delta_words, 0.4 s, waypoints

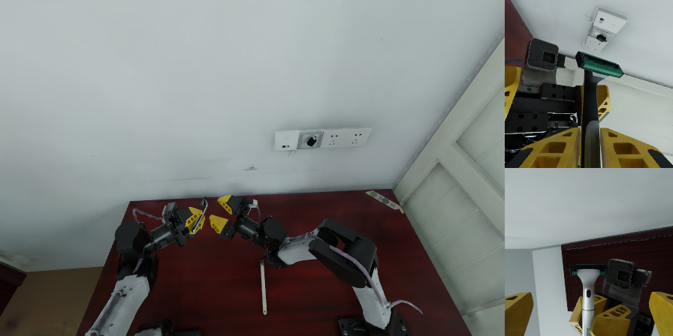R -128 603 382, -85 -35 40, -43 89 -13, 85. L -174 578 347, 83 -2 55, -19 -95 26, 13. Camera 846, -2 73 68, 100 3 0

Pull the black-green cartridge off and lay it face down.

R left 39 up 18 away 19 tipnear 1 cw 1 tipleft 2 close 1 L near 1 tipaway 0 close 13
